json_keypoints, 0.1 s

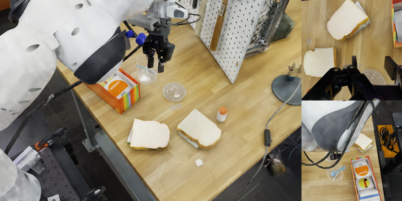R 569 92 183, -36 -36 -86, -10 93 -35, 49. Camera 147 -454 944, 35 47 -81, 81 -59 0
{"arm": {"points": [612.5, 134.7, 285.7, 572.5, 59.4, 194.4, 565.2, 123.6, 170.6]}}

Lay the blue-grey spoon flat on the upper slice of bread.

{"arm": {"points": [609.3, 156.5, 280.1, 567.8, 96.8, 178.7, 559.8, 163.1, 165.7]}}
